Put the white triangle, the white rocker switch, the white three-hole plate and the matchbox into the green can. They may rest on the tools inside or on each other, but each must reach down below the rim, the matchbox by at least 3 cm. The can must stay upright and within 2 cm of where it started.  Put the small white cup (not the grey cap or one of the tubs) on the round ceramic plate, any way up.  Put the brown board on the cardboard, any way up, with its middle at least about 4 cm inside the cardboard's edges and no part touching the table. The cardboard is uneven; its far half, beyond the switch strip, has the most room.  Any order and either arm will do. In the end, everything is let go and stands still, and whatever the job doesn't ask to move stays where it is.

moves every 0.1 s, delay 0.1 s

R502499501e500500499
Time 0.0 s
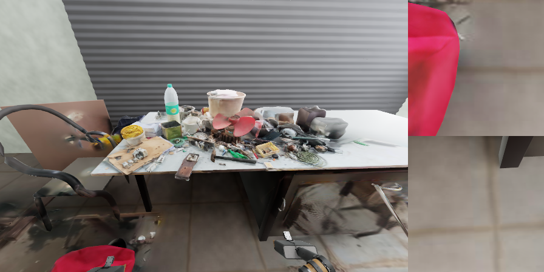C528 R598708345499580560600501500072e607647224 L391718323499581558600497505072e389647204 E500529

R509495502502503500500e501500497
R517490503506507501500e503500492
R526485504508509502500e504500488
R535479504510511502500e505499486
R543471503513513503500e506499482
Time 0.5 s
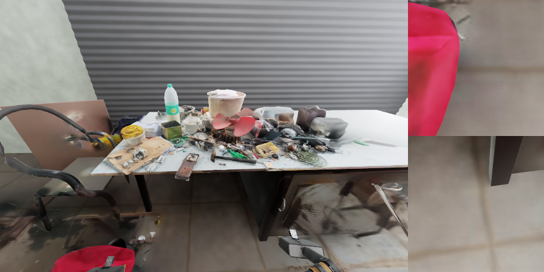C528 R606702347504573568599504490072e608647220 L391718323499581558600497505072e389647204 E500529

R548465501515513503500e507498479
R554458497517514502500e507497476
R557451493518513502500e508496474
R560443488520512502500e509494471
R559436482521511501500e509493470
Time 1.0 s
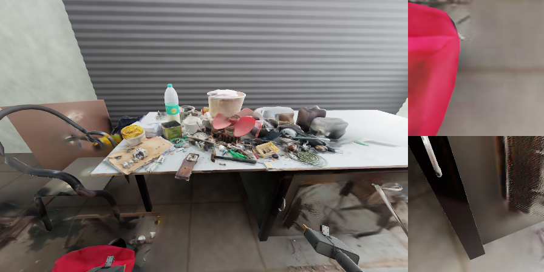C528 R633677347519548586594517470072e612645208 L391718323499581558600497505072e389647204 E500529

R556429476522508499500e509491468
R550424471522506499500e510489467
R542422467521503498500e510487467
R532421463519499496500e509485466
R521423461516495495500e509483466
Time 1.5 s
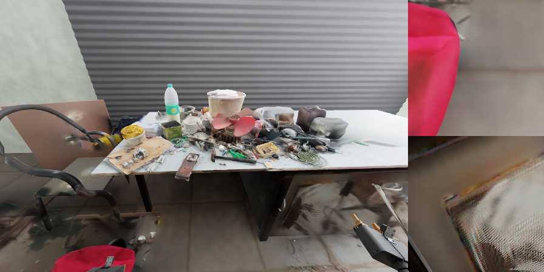C528 R659636333528508596591530471072e617639190 L391718323499581558600497505072e389647204 E500529

R509426460513493493500e509482467
R498432460510490492500e508480467
R488444463505488493500e509479469
R482454465500488492500e508478471
R477465467496488492500e508477472
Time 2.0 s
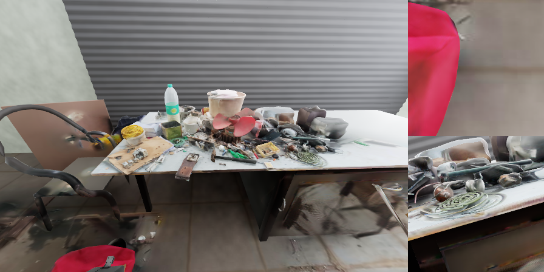C528 R657599312507488599597522495072e622629172 L391718323499581558600497505072e389647204 E500529

R474475469493488492500e507476474
R475487471489490492500e507475475
R478496473486492493500e507476478
R483503473485494493500e506477480
R488509475484496494500e505478482
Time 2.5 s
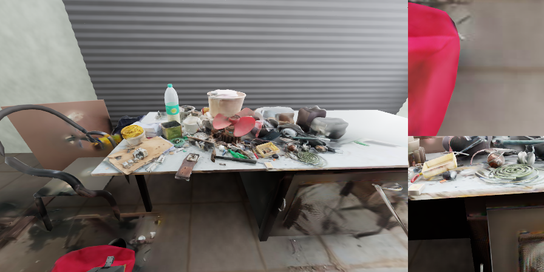C528 R643591295486508599599509514072e626616159 L391718323499581558600497505072e389647204 E500529

R492512476483499495500e505478484
R496512476484501495500e504480486
R501512477485502495500e504482488
R504511481487503496500e504485491
R505508484489503496500e503487493
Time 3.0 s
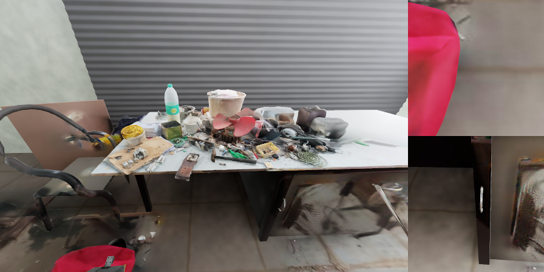C528 R639598282486539591599503513072e628605151 L391718323499581558600497505072e389647204 E500529

R505506486492503497500e502490494
R505505490494503498500e500493496
R504503495497502499500e501496498
R503500499e500499499
R502499500
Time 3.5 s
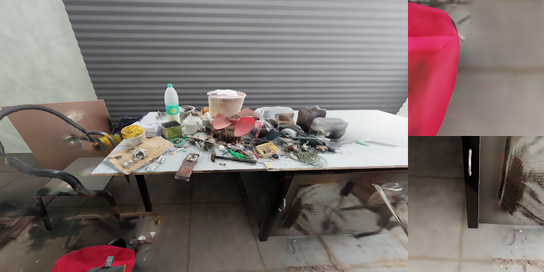C528 R641601277491551586599500510072e630600149 L391718323499581558600497505072e389647204 E500529

R502499500
R502500500
R502500501
R502499501
R502499501
R502500501
R502500500
R502499500
R502499501
R502499501
R502500500
R502500500
R502499501 B505501505
R502499501 B510502510
R502499501 B515503515
R502500501 B518503516
R502500500 B519504518
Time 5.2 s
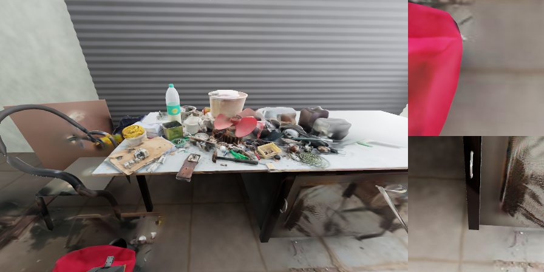C528 R640601278491550586599500511072e630600150 L390718323499581558600497506072e389647204 E500529

R502499501 B519504519
R502499501 B519504519
B519504519
R502500501 B519504519
R502500501 B519504519
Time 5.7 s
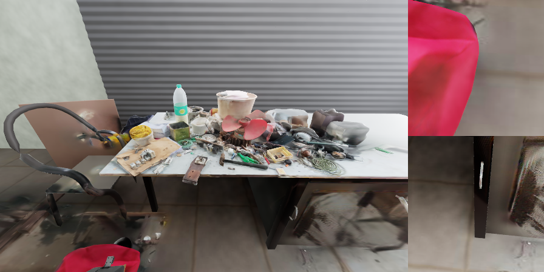C528 R646601276492550586600500509072e634600149 L396718325499581558600497505072e394647206 E500529

R502499501 B519504519
R502499501 B519504519
B519504519
B519504520
B519504519
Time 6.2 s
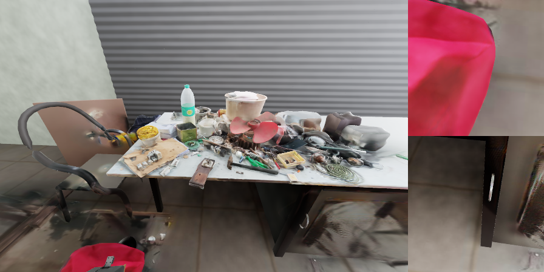C528 R646601278491550586599500510072e635601150 L396719324499581558600497505072e394647206 E500529

B519504519
B519504519
B519504519
B519504519
B519504519
